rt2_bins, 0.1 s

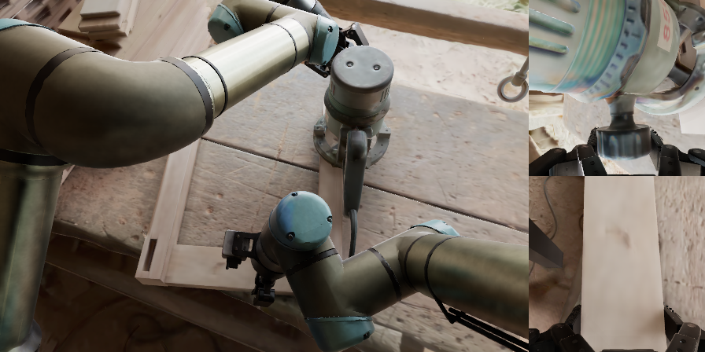R 304 99 13, 8 27 -96, 100 2 9, 80. L 709 -62 143, -19 -70 -69, 7 69 -72, 53. Camera 71 -1 768, 50 14 -85, 14 -99 -8

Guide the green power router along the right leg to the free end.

0 128 128 128 128 128 128 140 130 128 128 127 127 128 218
